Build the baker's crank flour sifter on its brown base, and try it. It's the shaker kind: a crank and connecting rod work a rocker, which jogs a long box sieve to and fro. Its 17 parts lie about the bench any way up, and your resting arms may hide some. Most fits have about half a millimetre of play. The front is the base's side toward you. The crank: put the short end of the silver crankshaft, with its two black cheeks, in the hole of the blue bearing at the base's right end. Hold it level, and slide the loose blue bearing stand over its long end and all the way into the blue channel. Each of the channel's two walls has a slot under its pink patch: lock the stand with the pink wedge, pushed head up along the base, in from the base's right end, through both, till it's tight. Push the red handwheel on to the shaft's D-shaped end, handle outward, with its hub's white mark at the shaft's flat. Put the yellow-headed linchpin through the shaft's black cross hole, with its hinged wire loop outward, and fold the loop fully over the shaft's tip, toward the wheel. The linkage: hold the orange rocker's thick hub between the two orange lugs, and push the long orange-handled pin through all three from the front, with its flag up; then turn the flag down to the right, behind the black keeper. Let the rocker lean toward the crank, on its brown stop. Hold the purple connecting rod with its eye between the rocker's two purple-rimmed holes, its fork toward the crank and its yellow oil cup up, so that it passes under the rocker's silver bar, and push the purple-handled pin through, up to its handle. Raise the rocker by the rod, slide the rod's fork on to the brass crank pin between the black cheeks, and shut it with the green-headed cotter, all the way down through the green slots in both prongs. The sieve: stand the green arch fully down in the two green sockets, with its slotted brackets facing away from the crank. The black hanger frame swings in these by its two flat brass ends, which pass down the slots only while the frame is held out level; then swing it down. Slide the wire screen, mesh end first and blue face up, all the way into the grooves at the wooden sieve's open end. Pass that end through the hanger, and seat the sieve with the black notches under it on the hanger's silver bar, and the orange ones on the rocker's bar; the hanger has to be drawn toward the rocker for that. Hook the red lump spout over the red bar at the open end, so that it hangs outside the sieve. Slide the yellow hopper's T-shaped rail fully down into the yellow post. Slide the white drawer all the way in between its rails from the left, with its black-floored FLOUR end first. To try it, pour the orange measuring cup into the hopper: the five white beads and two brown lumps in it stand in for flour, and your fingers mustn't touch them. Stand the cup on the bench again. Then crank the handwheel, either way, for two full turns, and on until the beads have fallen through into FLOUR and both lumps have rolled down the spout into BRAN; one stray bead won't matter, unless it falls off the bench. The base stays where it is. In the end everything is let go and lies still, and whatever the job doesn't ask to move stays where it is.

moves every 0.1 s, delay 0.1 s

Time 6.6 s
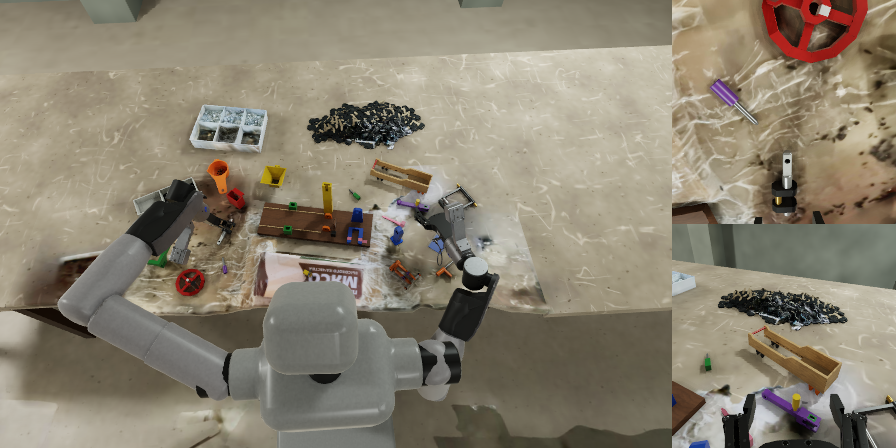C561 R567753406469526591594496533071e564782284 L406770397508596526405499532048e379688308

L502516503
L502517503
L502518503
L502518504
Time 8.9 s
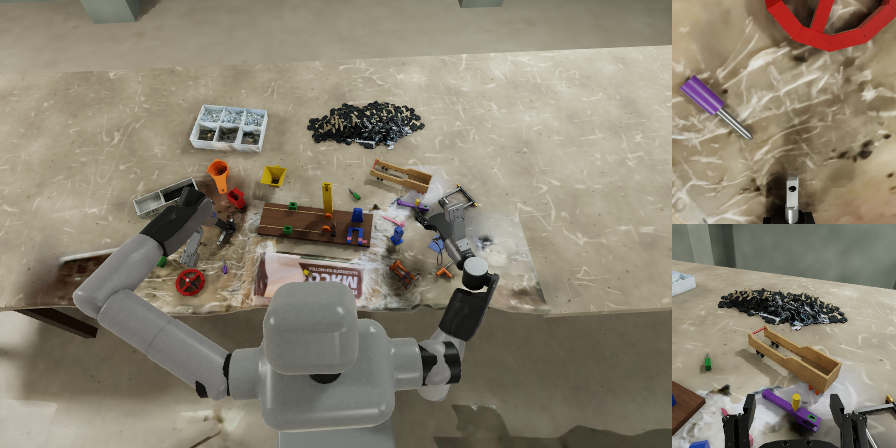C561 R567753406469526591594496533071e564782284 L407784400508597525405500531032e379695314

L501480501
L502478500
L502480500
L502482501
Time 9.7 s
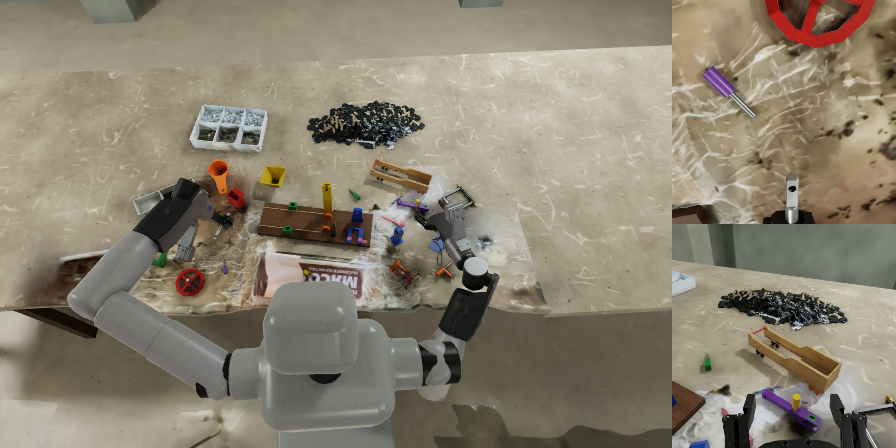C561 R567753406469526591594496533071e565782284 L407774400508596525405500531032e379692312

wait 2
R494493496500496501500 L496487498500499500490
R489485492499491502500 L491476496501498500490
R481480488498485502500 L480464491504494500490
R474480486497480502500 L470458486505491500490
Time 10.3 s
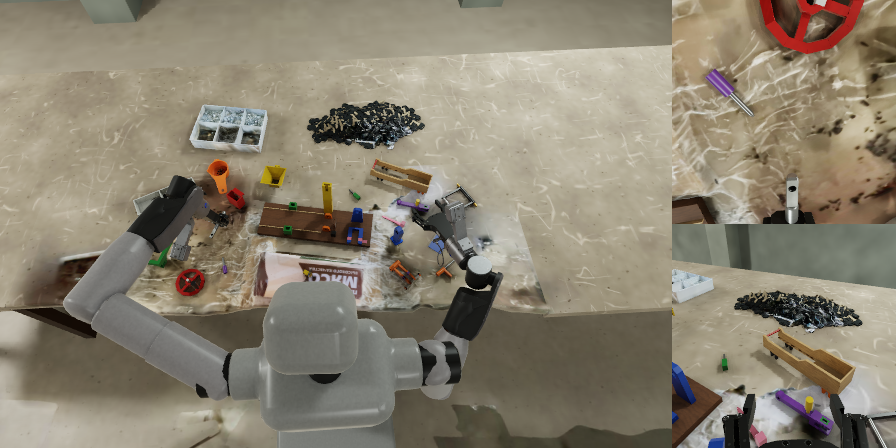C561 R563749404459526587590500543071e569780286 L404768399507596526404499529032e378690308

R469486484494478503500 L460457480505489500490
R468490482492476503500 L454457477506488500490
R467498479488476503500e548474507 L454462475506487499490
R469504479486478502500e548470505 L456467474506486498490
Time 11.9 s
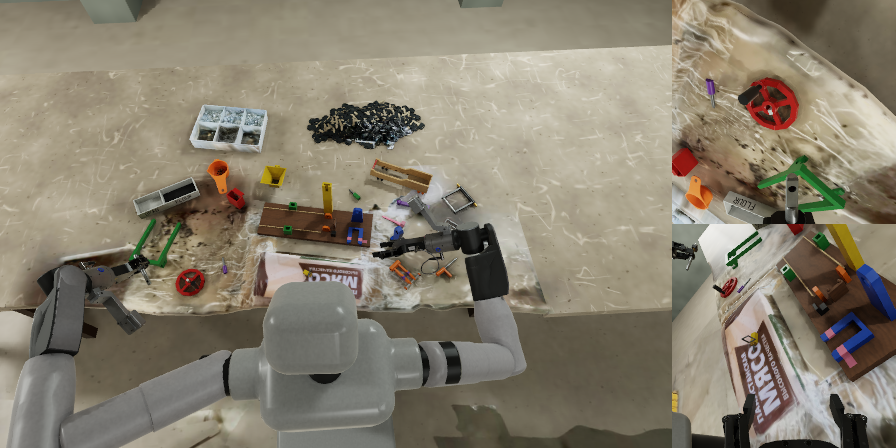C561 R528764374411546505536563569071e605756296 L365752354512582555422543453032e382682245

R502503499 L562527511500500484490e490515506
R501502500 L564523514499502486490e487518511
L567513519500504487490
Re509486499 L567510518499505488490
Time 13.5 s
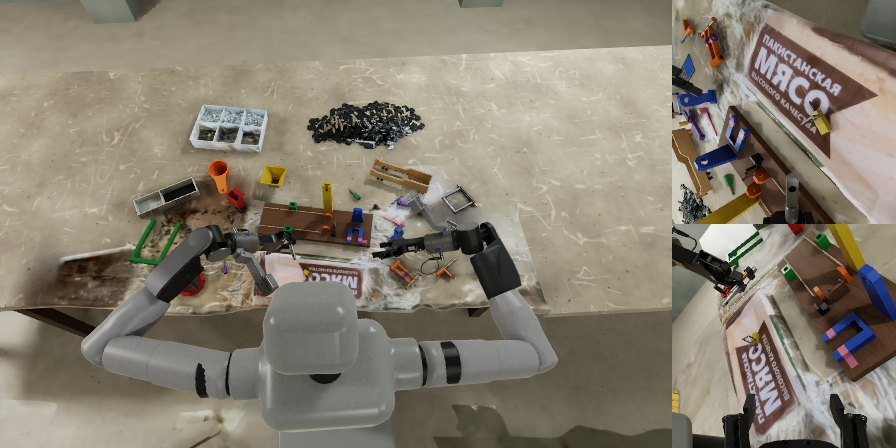C561 R528764373411546504536563569071e615740296 L468760378559573536433568472032e373726298

L574491499501515505490
Re505487501 L572495498502516508490
Re506484501 L569502501503517514490
R502502500 L564510505504518520490e567472563
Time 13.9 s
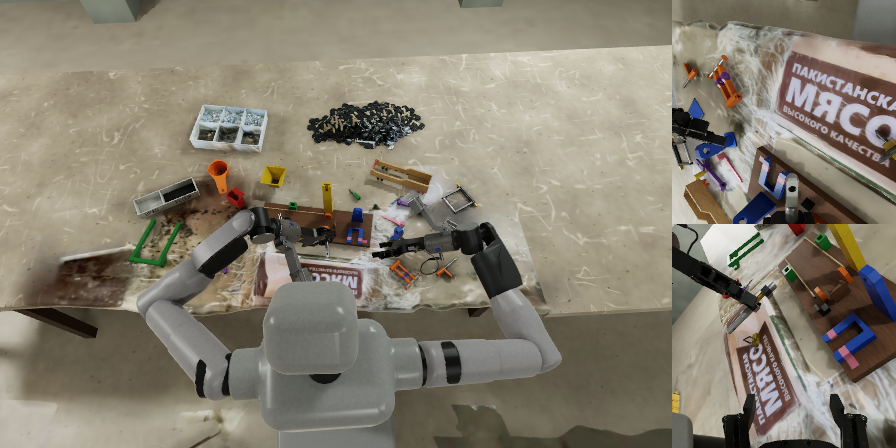C561 R528764373411545504536563569071e616737296 L495759379556579525421560488032e392734325

L550516518506516522490e563461551
L533521532507512523490
Re503491501 L518516536505506515490
Re504489501 L510508533503503507490
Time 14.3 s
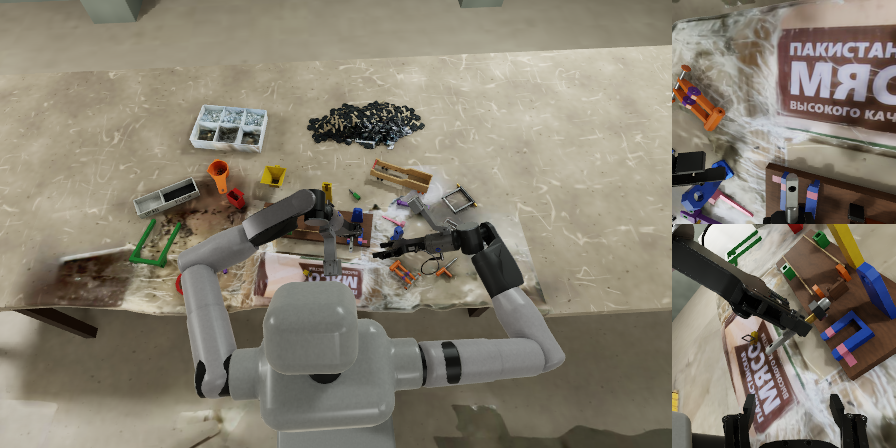C561 R528764373411546504536563569071e616735296 L512766388536591521407535508032e415723344

L503503519501501503490e511482505
L501501505e503485503
hold
hold
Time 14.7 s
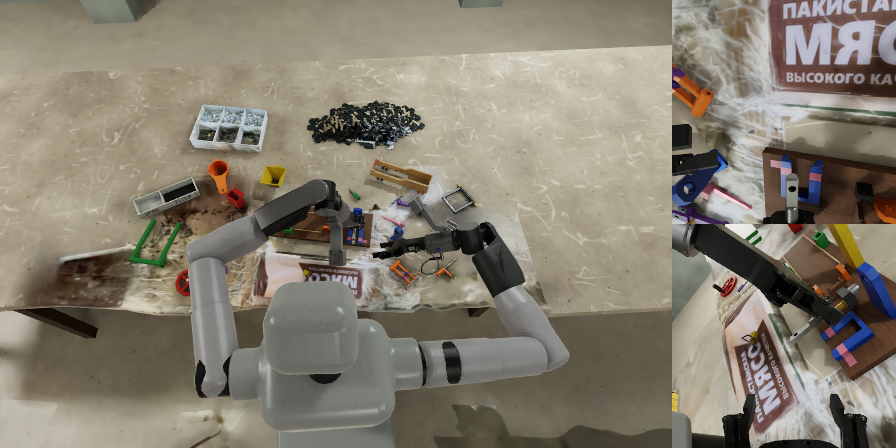C561 R528764373411546504536563569071e617733296 L514767395532592522405531511032e420718347

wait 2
L502499503500500498490
L504498506500501497490
L502499505e499491500
Le498491500
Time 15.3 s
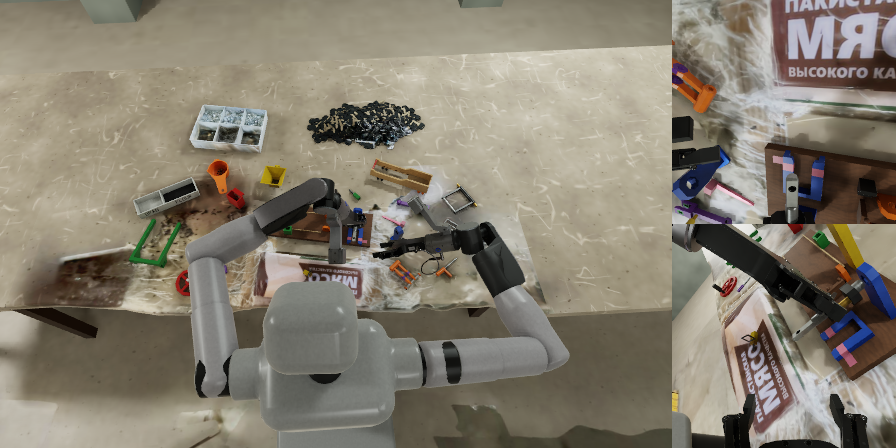C561 R528764373411546504536563569071e617733296 L515766396535591521406533511032e420717347

hold
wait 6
L500500501
L500500502e498485500
L501500503e499479500
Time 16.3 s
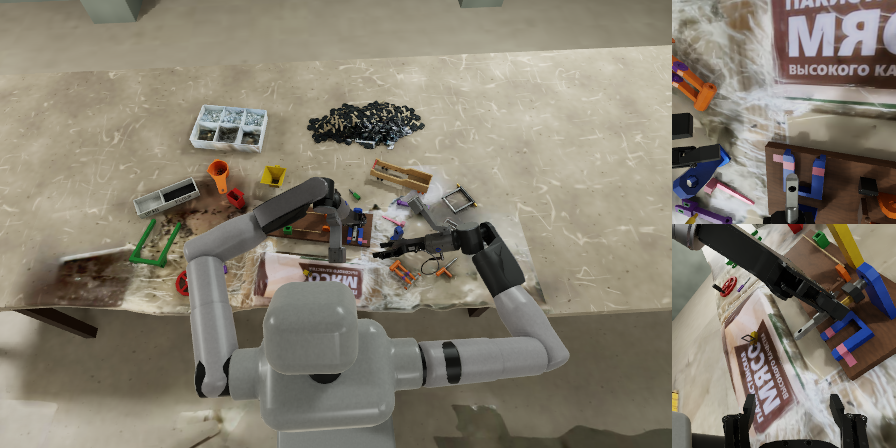C561 R528764373411546504536563569071e617733296 L515767396535591521406533511032e420715347

L498499506
L499500506
L501500503
Le500488500
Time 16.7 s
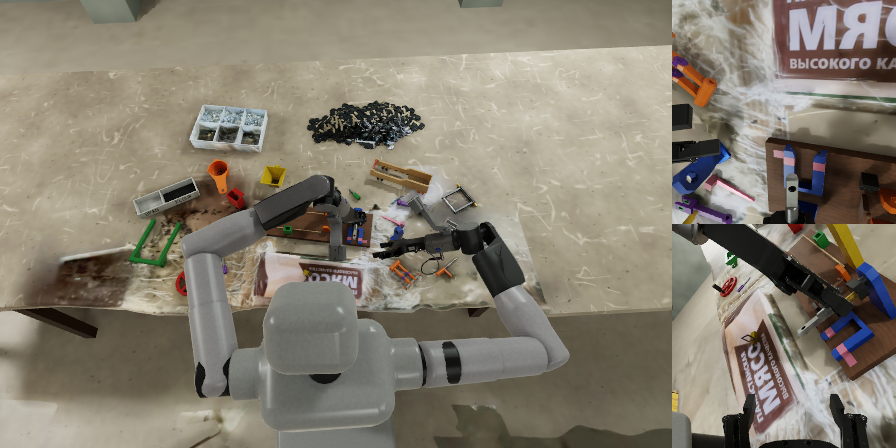C561 R528764373411546504536563569071e617733296 L515766398535591521406533511032e420710347

Le499488499
hold
hold
hold
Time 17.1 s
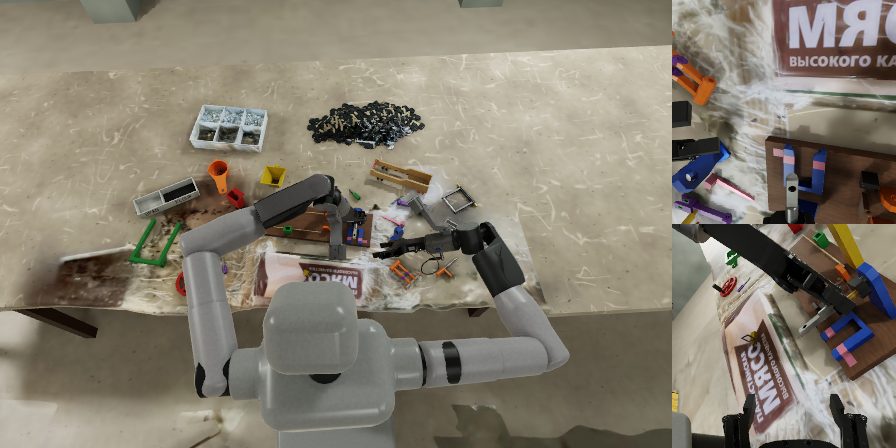C561 R528764373411546504536563569071e617733296 L515766398535591521406533511032e421707347

hold
L500501501
L501501503
L501500504
L500500502e501492500
L500500501e500492499
hold
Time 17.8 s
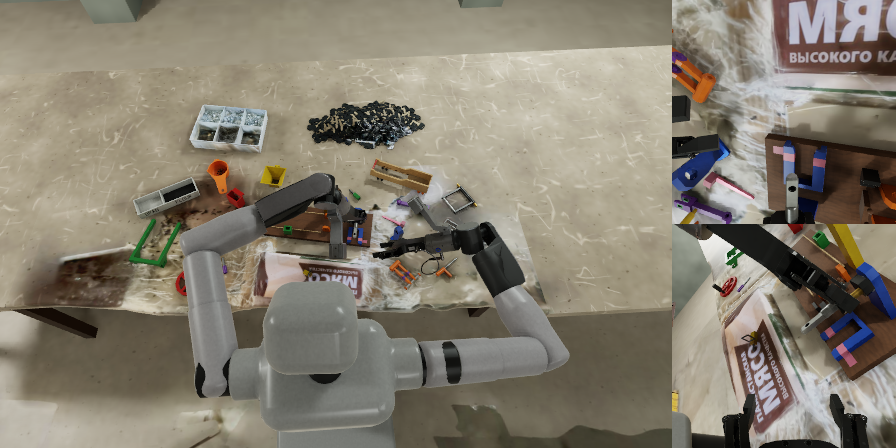C561 R528764373411546504536563569071e617733296 L515766399535591521406533511032e421706347

hold
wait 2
R503494498503500499491
R506488496505501498491
R504493495506502497494
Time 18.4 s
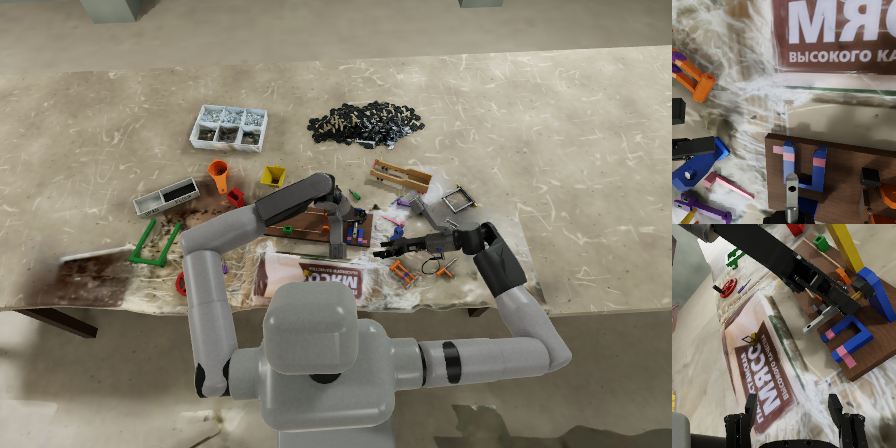C561 R529762373412546506537561570065e618730295 L515766399535591521406533511032e421705347

R501502494507502497500
R500508494509504496489
R501511495510506495490
R509515498513512494493
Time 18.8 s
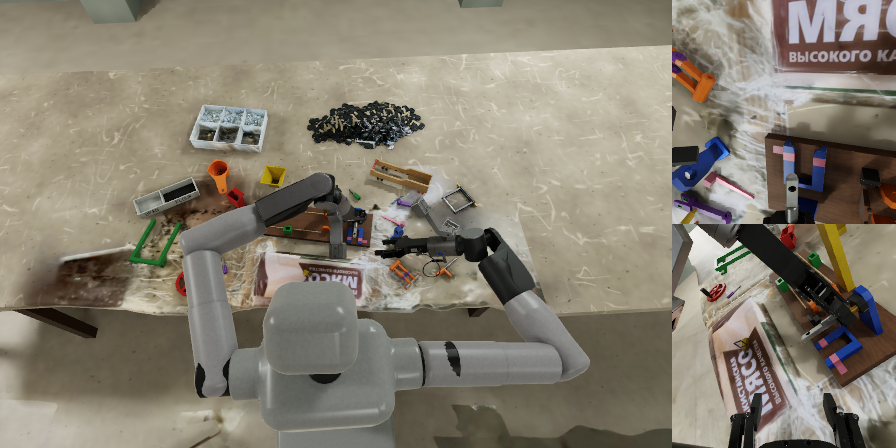C561 R530761374415549518543548576056e620724288 L515766399535591521406533511032e421705347

R516511503517517495500
R527508506517520493490
R535509506515521491490
R539509507512521490494
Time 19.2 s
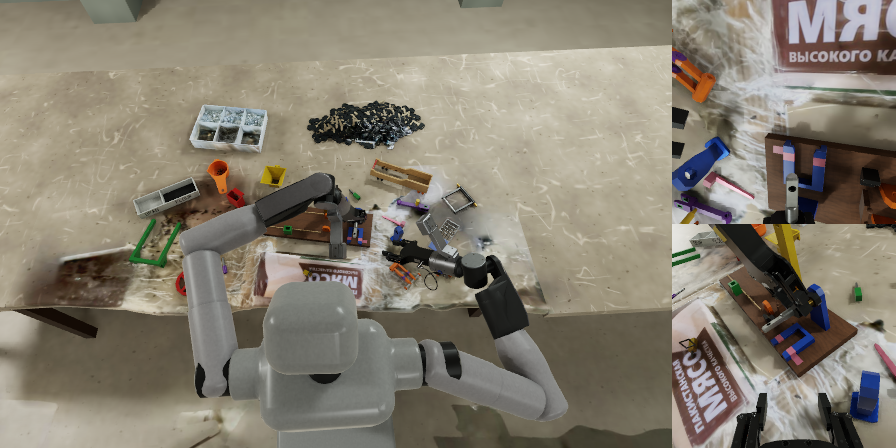C561 R539766377429550550566523572046e613741269 L515766399535591521406533511032e421705347

R539510506510520490500
R526511509508514492490
R513513512504509494490
R503508507501504497493
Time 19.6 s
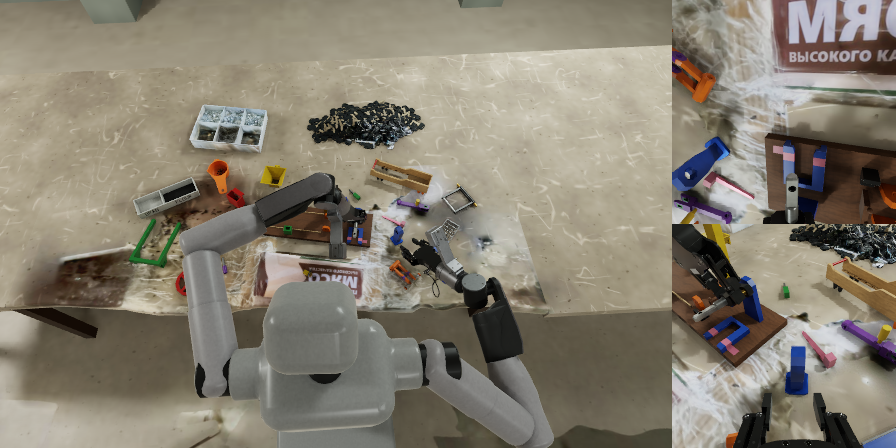C561 R553770382451549572583503555036e606746257 L515766399535591521406533511032e421705347

R499501502
hold
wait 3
R497503503
R496505507500501499500
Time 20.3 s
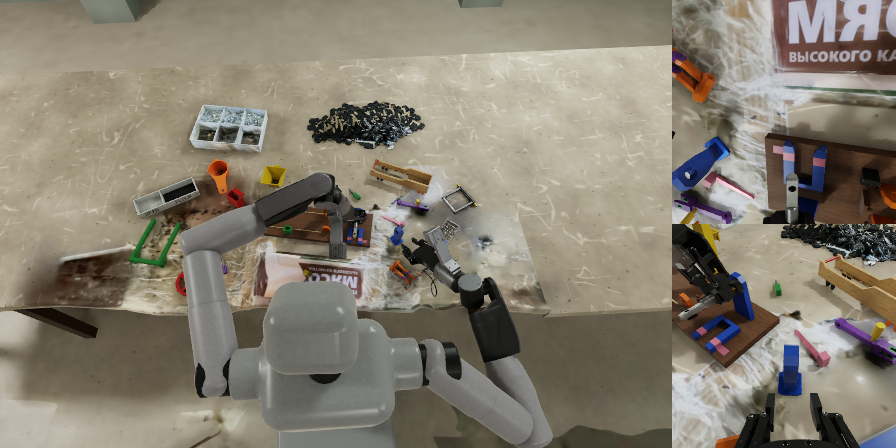C561 R553771383453549573585502553032e606747258 L515766399535591521406533511032e421705347

R494507511
R491508513501501499500
R491509514501502499500
R490509514
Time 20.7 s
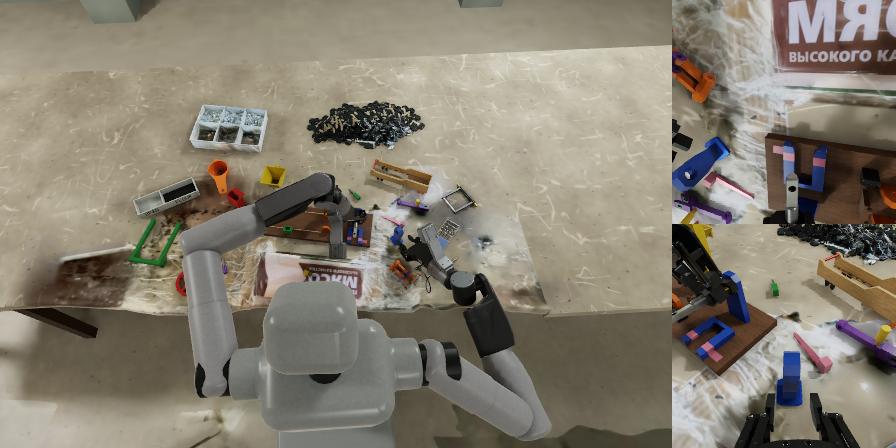C561 R550774388455550574586500551032e607749263 L515766399535591521406533511032e421705347

R491508514500500500490
R493507513500500500490
R495505511500500500494
R496504509
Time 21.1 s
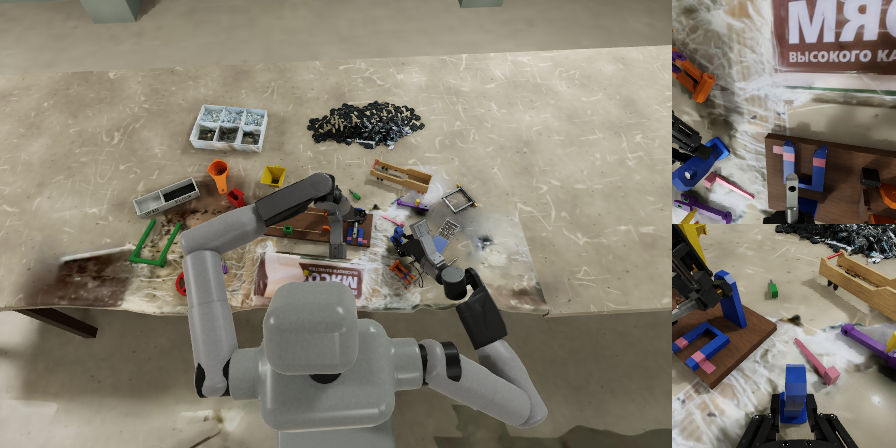C561 R547778392456550575586500551023e607751269 L515766399535591521406533511032e421705347

R498502506
R499501502
R500500501501500500491
R500501501501500500491
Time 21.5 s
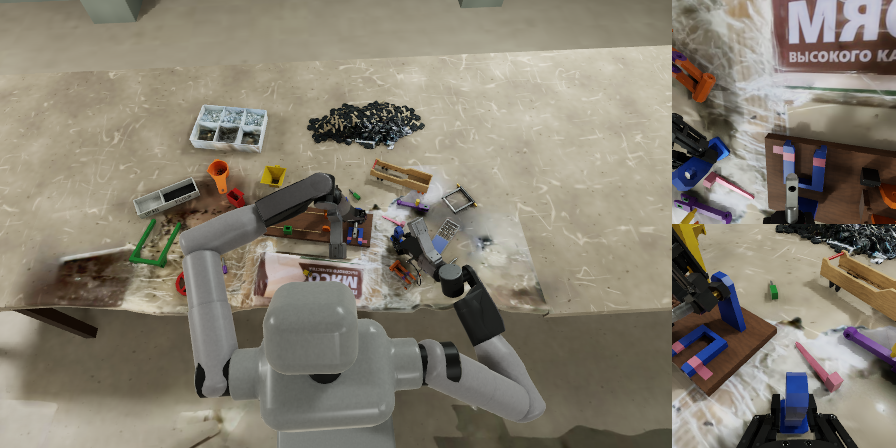C561 R546779394456550575586500551021e607752271 L515766399535591521406533511032e421705347

R500502500500500500480
R501502500499500500484
R501502500499500500485
R501502500499500500485
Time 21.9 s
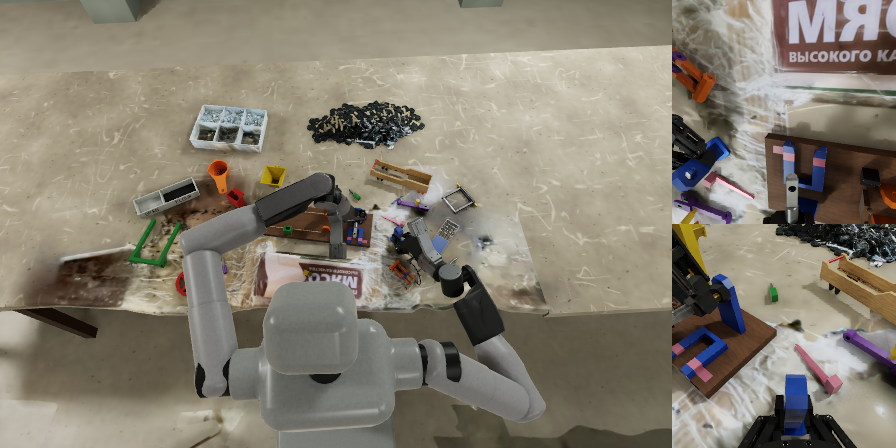C561 R546778395456549575586500551016e607752271 L515766399535591521406533511032e421705347

R501502499
R501502499
R501502499
R500502499
R500502499
R500502500
R500502500
R501502499
R501502499
R501502499
R500502500
hold
R500502499
R501502499
R501502499
R500494499
R500486499
R500479501
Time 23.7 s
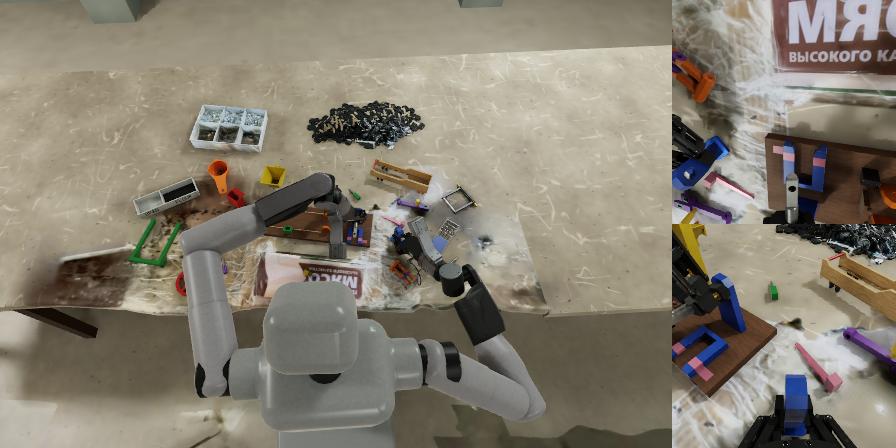C561 R546777394456550574586501551016e608752271 L515766399535591521406533511032e421705347

R500477502
R500480502
R500482502
R501489501
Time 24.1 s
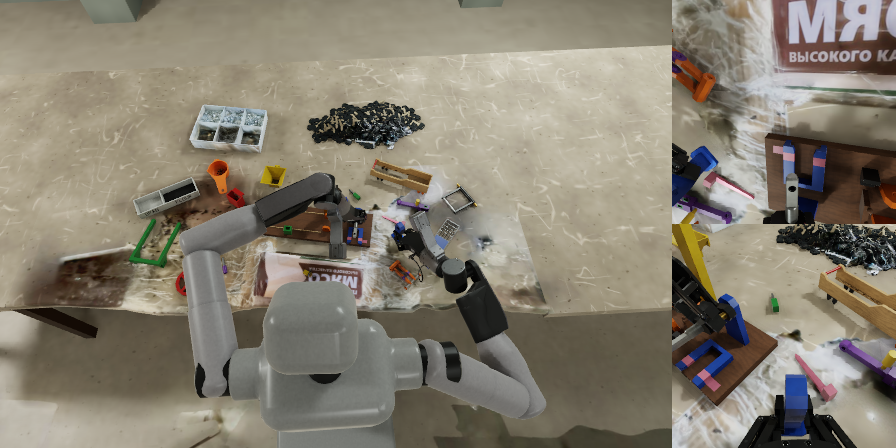C561 R546770394456551574586501551016e608751273 L515766399535591521406533511032e421705347

R500494501
hold
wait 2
R495491498501498501490
R491482496501495502490
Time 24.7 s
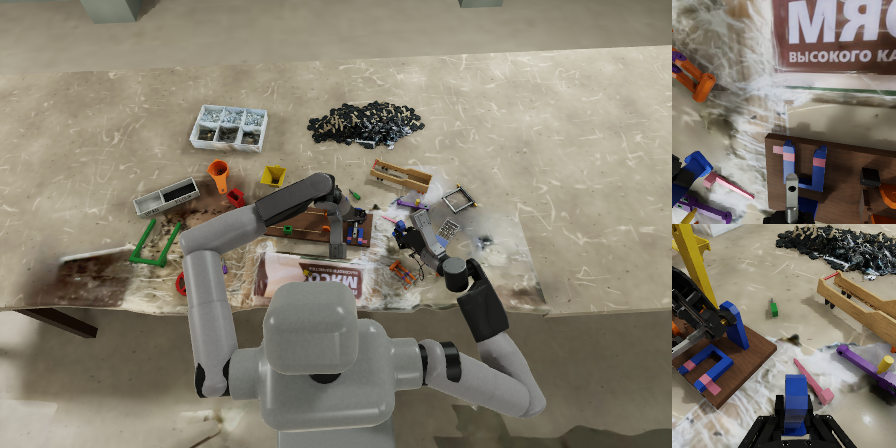C561 R546769394456550575586500551016e608751273 L515766399535591521406533511032e421705347

R478482490502488503490
R468487485504482504490
R462499481503477504490
R461508479502475503490
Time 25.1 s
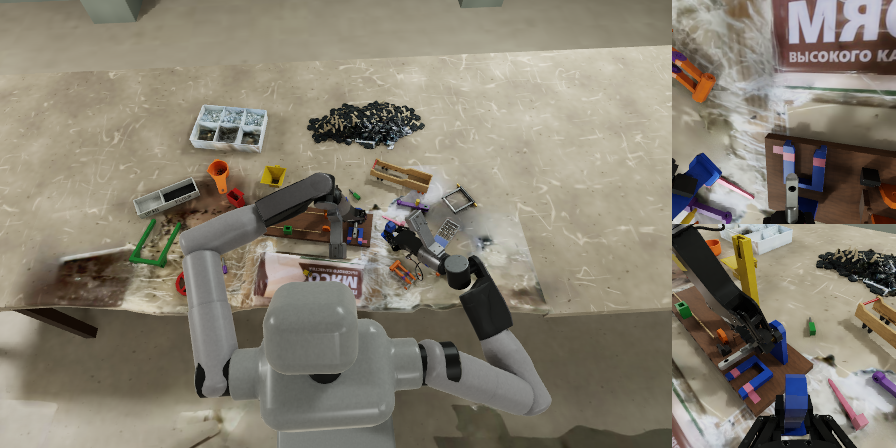C561 R535762389438544565573503568016e611748275 L515766399535591521406533511032e421705347

R462514480501475500490
R464515481501474499490
R468515484501475497490
R472515489501477495490e497505538
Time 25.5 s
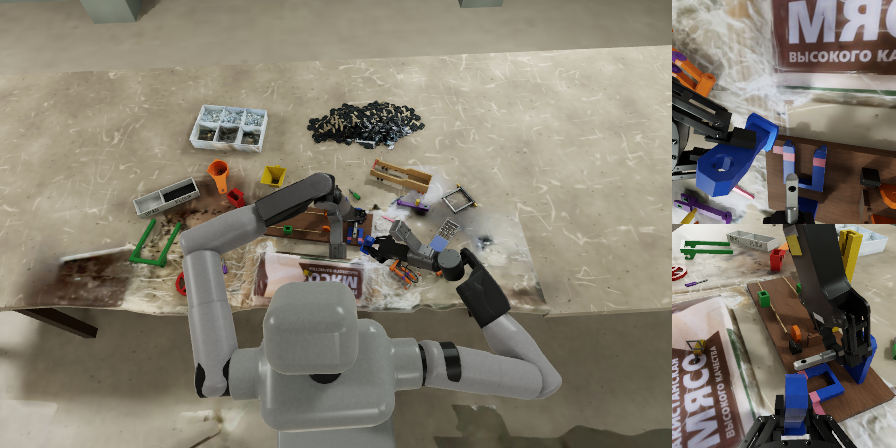C561 R519767379418543538543503590016e614742285 L515766399535591521406533511032e421705347

R477512497501480495490e490515538
R481508504501483497490
R488504512501489498490
R494501518501493499490
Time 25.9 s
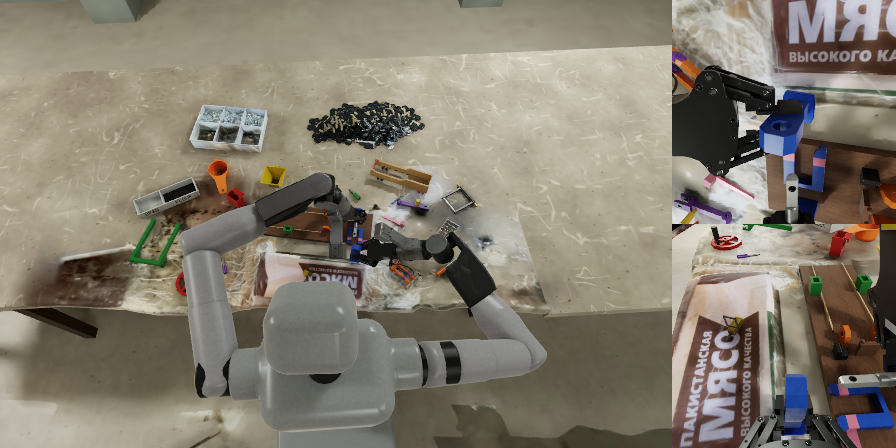C561 R510774376414549514517501599016e611746298 L515766399535591521406533511032e421705347

R498499513501497500490
R499498507
hold
hold
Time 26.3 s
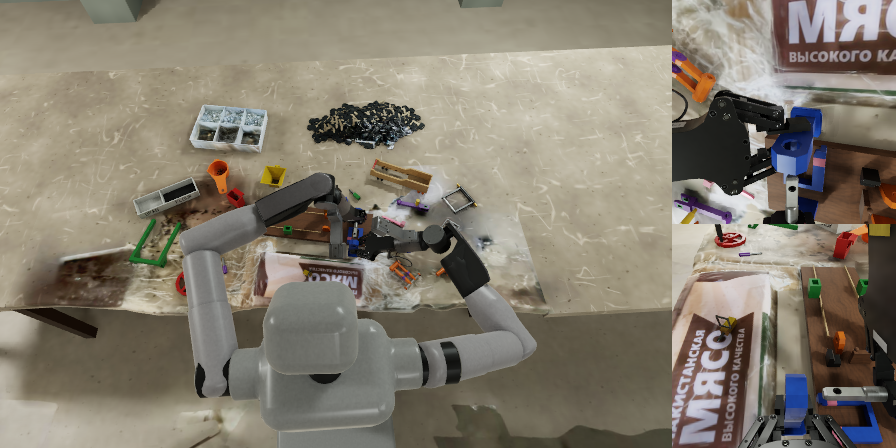C561 R509774380413549511512500599016e608748304 L515766399535591521406533511032e421705347

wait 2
R500499505
R501499510
R501499507
R500500503
hold
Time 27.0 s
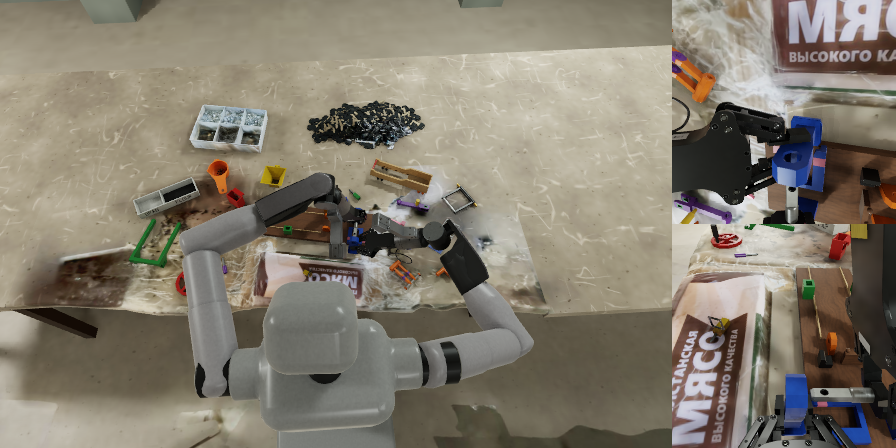C561 R510774382413549511512500599016e607749306 L515766399535591521406533511032e421705347

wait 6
R501500501
R501500502
R501500504
R501500506
R501499507
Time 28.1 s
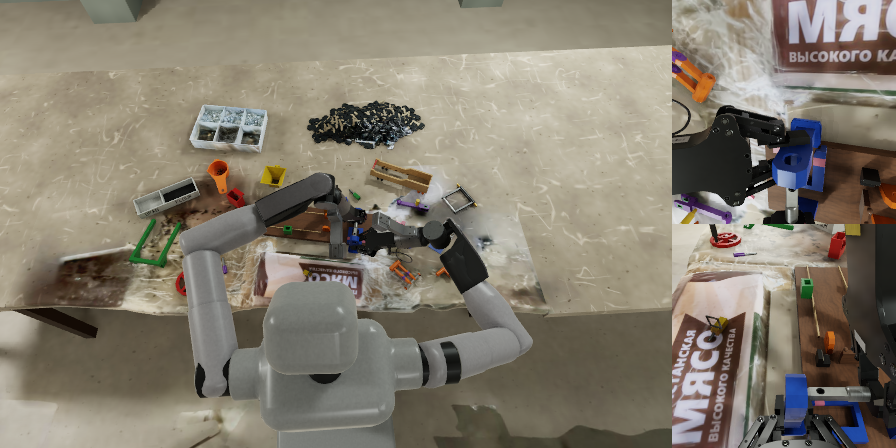C561 R510774383413549511512500599016e607749306 L515766399535591521406533511032e421705347

R501499506
R500500502
hold
hold
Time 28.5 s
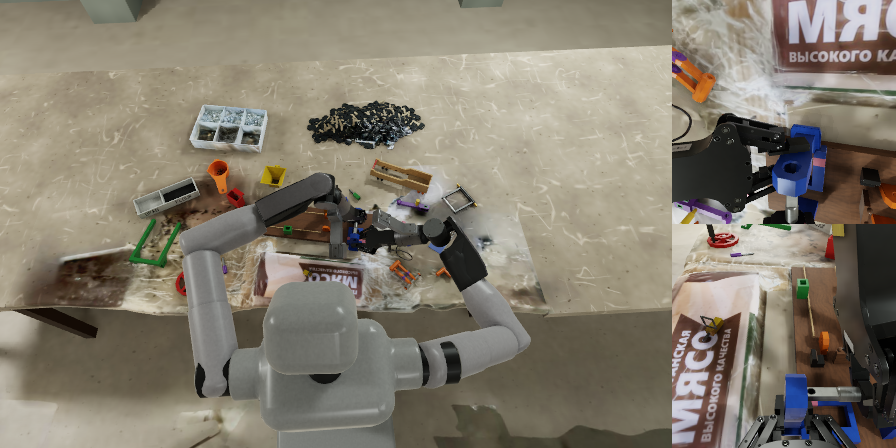C561 R510774385413549511512500599016e606750308 L515766399535591521406533511032e421705347

hold
R501500505
R501500509
R501500510
R501500509
R501500508 Le501489499
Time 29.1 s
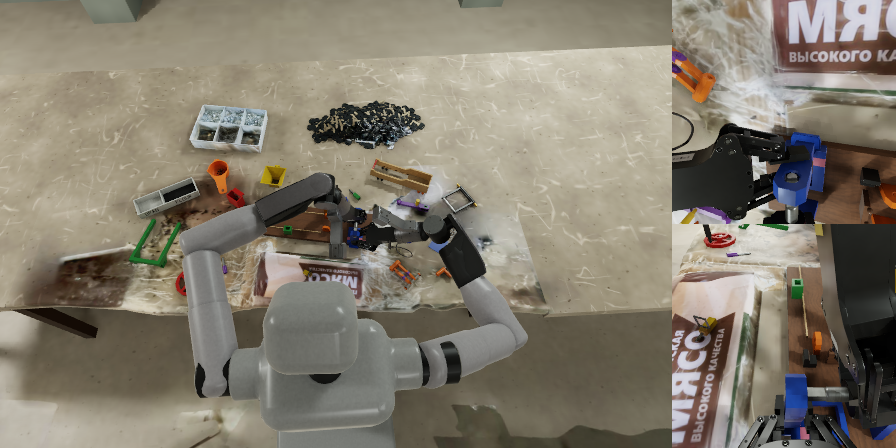C561 R510774388413549511512500599016e605750310 L515766399535591521406533511032e421705347

R501500508 Le501487499
R501500507e501495506
R501500505e502493505
R501500505
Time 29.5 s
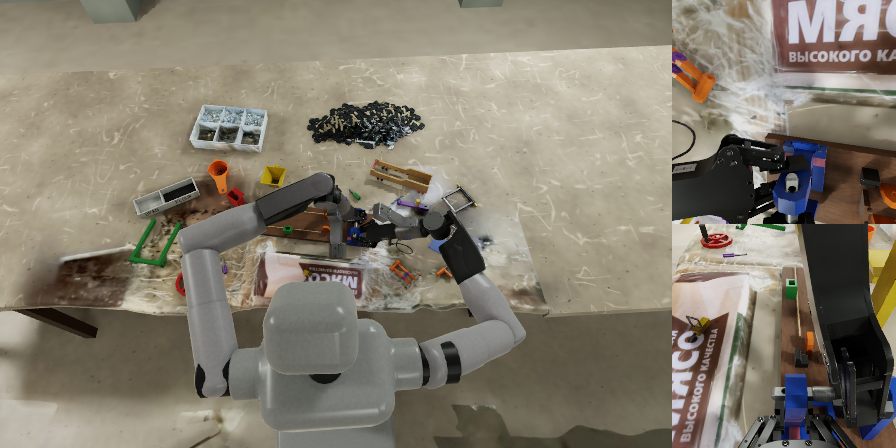C561 R511774390413549511512500599016e604750312 L515766399535591521406533511032e421702347

R501500505
R501500505
R500500505 Le501492499
R500500505 Le501492499
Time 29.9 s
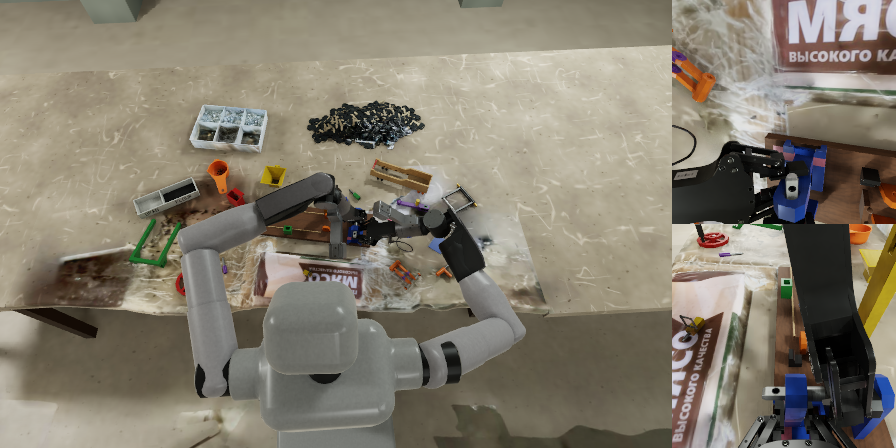C561 R511774392413549511512500599016e604749313 L515766399535591521406533511032e422702347

R501499505
R501499503e502494504
R500500503e503493504 L500500500500500500514
R501500505 L500500500500500500509
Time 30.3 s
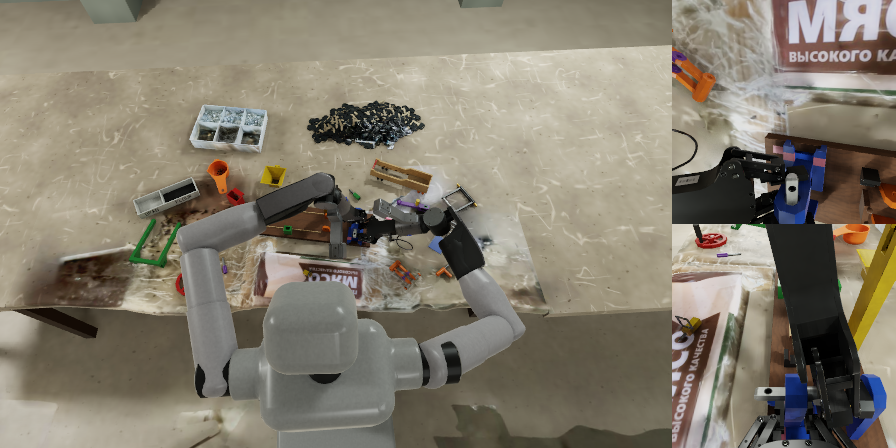C561 R511774394413549511512500599016e604748314 L515766399535591521406533511032e422700347

R501500506 L500500500500500500507
R501499505
R501499504
R500499504
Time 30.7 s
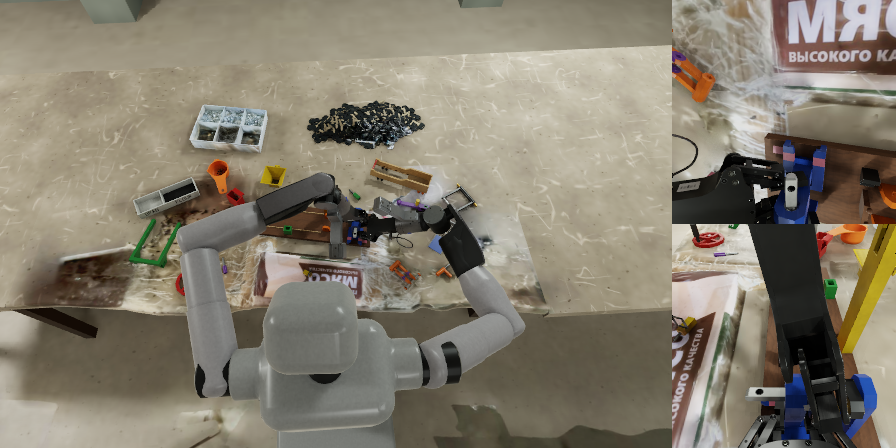C561 R511774395413549511512500599016e603747316 L515766399535591521406533511040e422700347

R500500503
R501500503
R501499503e502496501
R500499503
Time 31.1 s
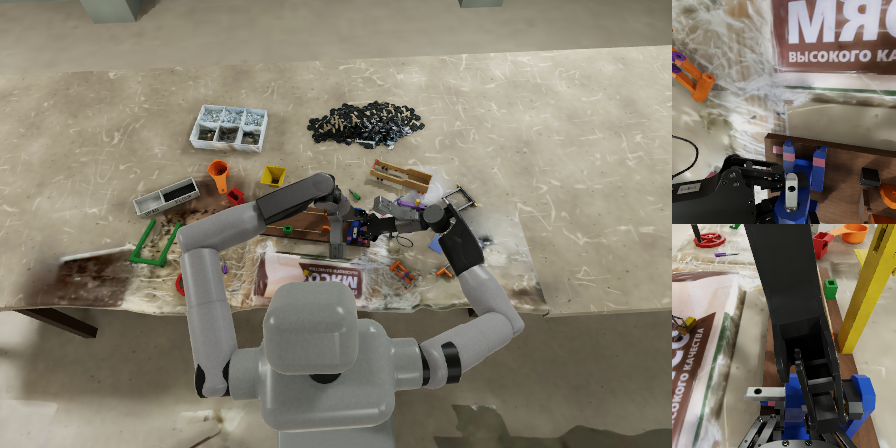C561 R511774396413549510512500599016e603747316 L515766399535591521406533511040e422700347

R500500503
R501500502
R501499502
R500499502
R500500502
R501500502
R501500502
R500499502
R500499502
R500500501500500500514 L500499500
R500500500500500500512 L499498500
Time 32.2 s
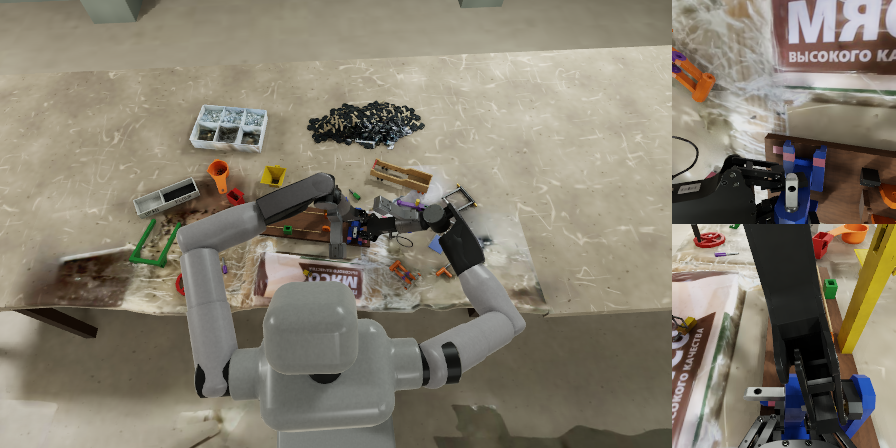C561 R511774396413549510512500599017e603747317 L515766399535591521406533511040e422700347

R500500500500500500510 L498494499
L496490498
L494485497
L493483496
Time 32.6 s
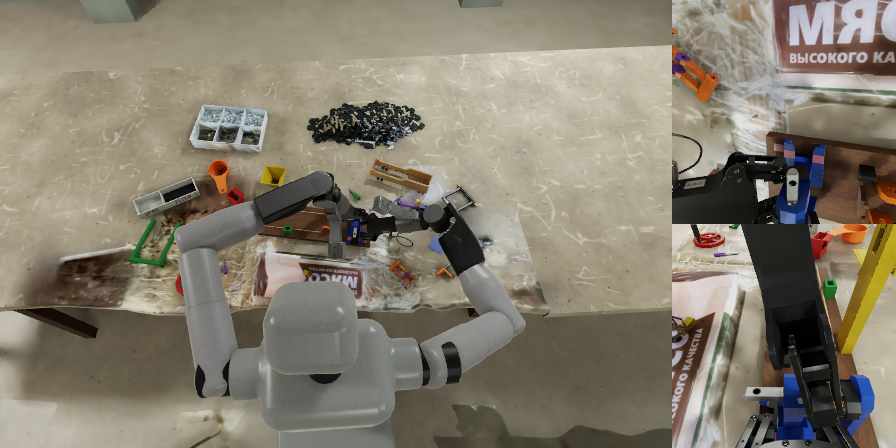C561 R511774396413549510512500599027e604746317 L514764399535591521406533511040e421698346

R501499499e504493500 L492481496
R502499499e505492500 L492481496
R507497500 L495488499e496485495
R510494499 L498495500e500487497
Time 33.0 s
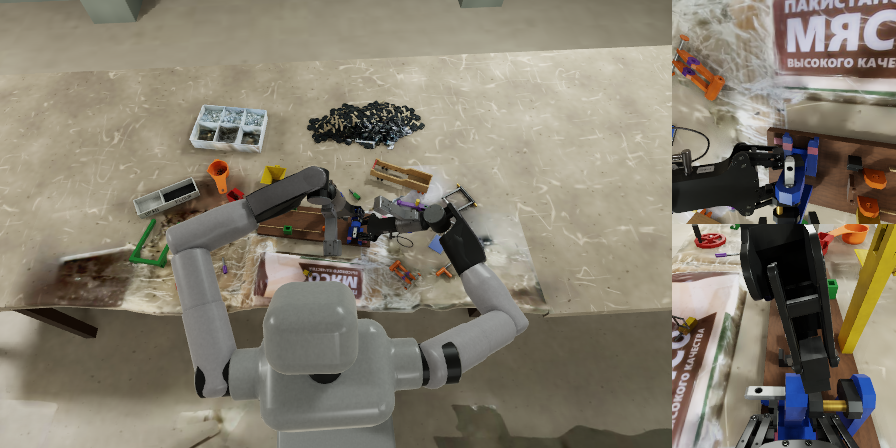C561 R512774395413549510512501599027e605745317 L512757397535591521406533511040e418695345

R514492499 L497500501
R517490498
R519490498
R519490498
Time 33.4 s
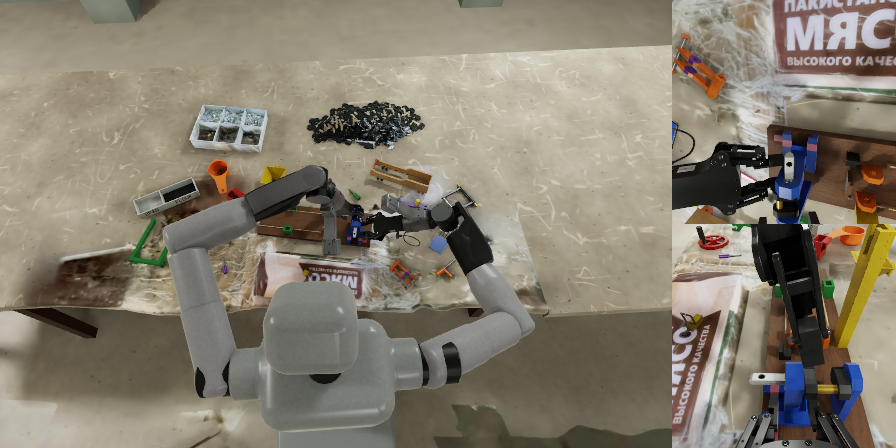C561 R517770395413549510511500599027e607742315 L511756397535591522406533511040e418692344

R512494499
R505499500 Le501494499
Le501494499
hold
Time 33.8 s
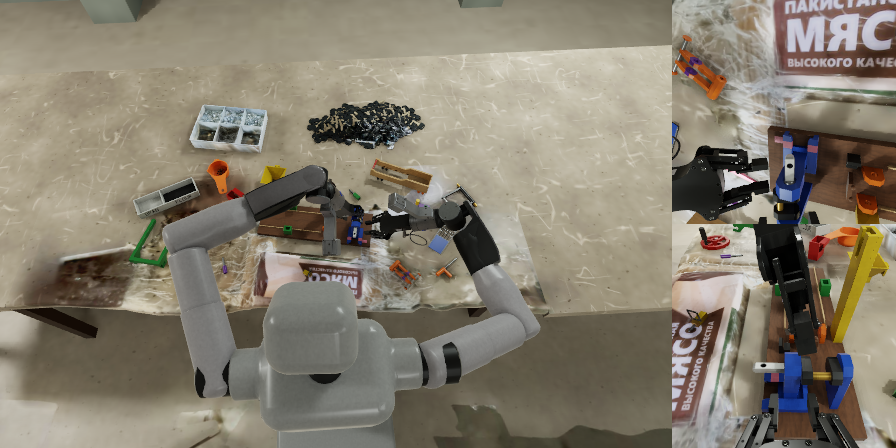C561 R521768394413549510512500599027e609740314 L511756397535591521406533511040e418691344

hold
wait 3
R509491500500501498500
R517483500499501496500
R533480504497505488500
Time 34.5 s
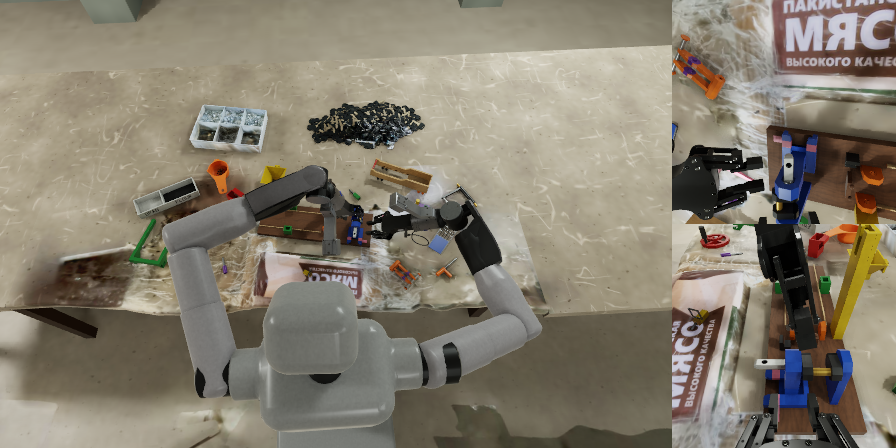C561 R523767394414550510512501599027e610738313 L511756397535591521406533511040e418691344

R545483508495509482500
R555489511496513478500
R558496512495515477500
R555503510495516480500
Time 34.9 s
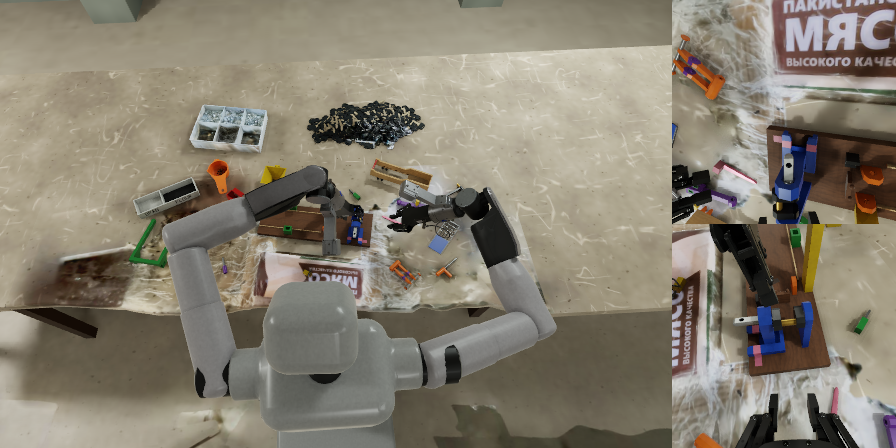C561 R542764398433572517527503596027e613730312 L511756397535591521406533511040e418691344

R550507511496517482500e506481496
R531516509497513487500e503489498
R512520509499507493500
R501514504500503497500
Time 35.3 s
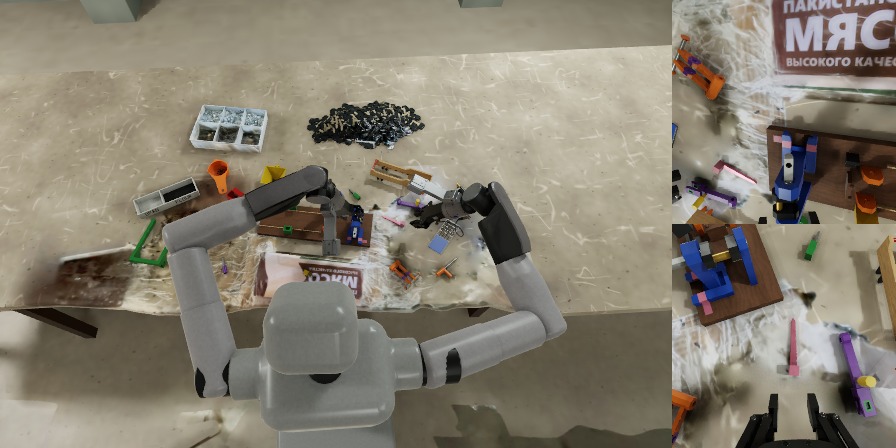C561 R559768402455586525547499588027e615724311 L511756397535591521406533511040e418691344

R499507500
hold
hold
hold
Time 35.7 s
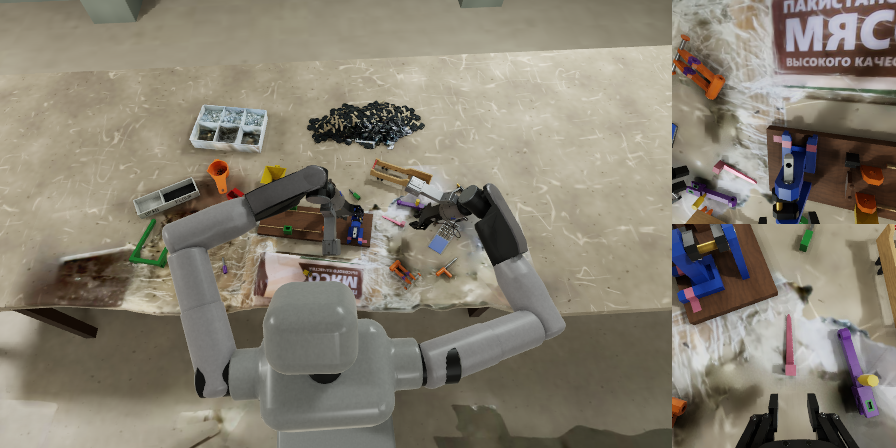C561 R559771403457586526548498588027e615725312 L511756397535591521406533511040e418691344

hold
R498504502
R496508503
R491516505
R489521506499500500500
R489521505
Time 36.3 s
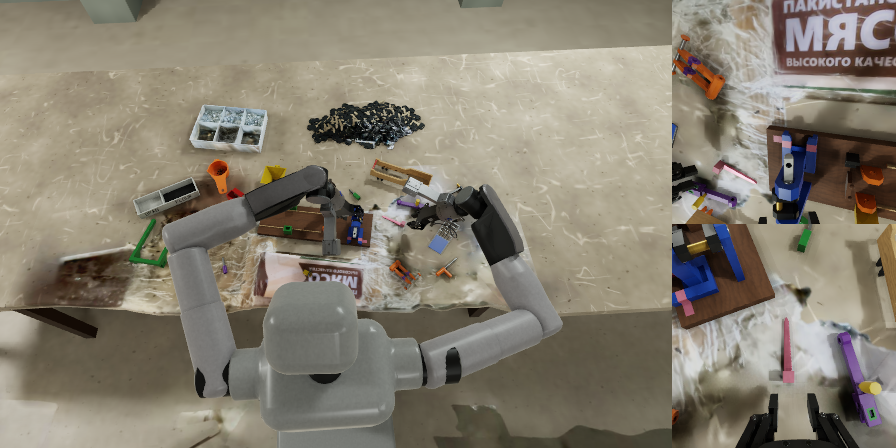C561 R557775405457586526549498587027e614726313 L511756397535591521406533511040e418691344

R490518504
R492515503499500500492
R494513502499500500492
R495510503499500500495e498499504
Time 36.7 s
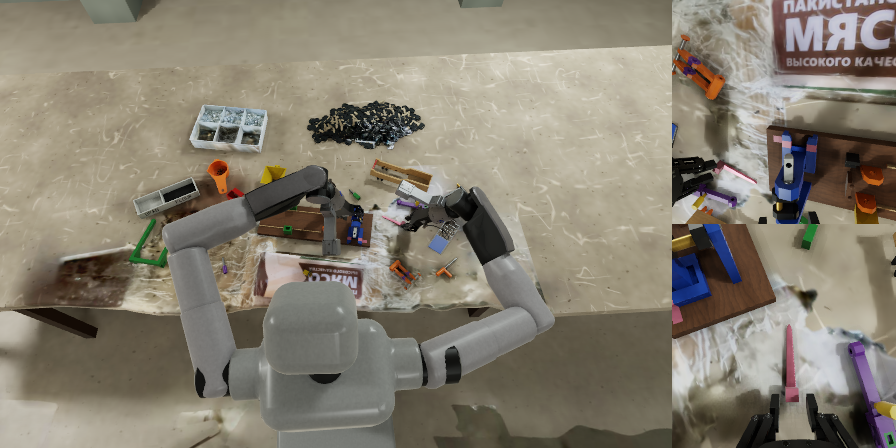C561 R554781406457587525549499587023e612729315 L511756397535591521406533511040e418691344

R496509502e499498504
R498503502
hold
R499500501500500500491
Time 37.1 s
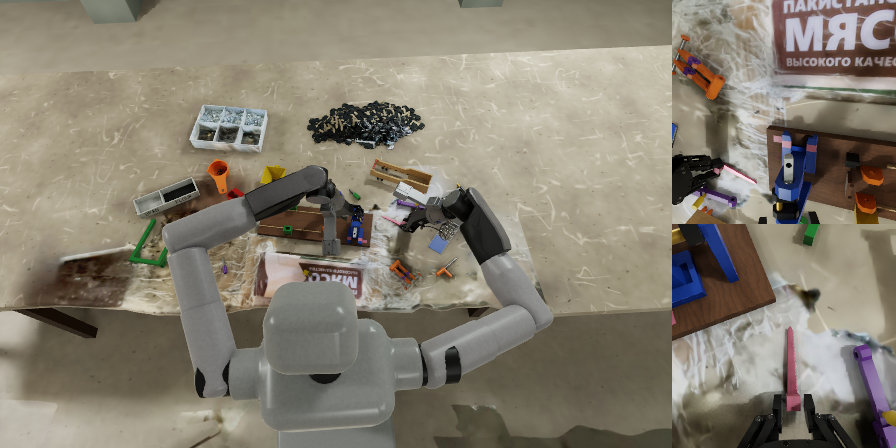C561 R552784407457587525549499587020e612729316 L511756397535591521406533511040e418691344

R499501501500500500491
R499501501500500500484
R499501501500500500487
R500501500500500500488
